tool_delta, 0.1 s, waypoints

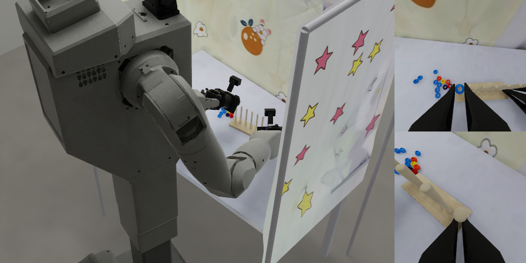R 288 1534 1598, -2 67 75, 100 1 2, 7. L 161 1439 1688, 51 59 62, 77 0 -64, 18. Base. Camera 1563, 0 69 72, 100 0 0

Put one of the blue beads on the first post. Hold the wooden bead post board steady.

R498500501500499500496 L472500521500499500497 B500500500
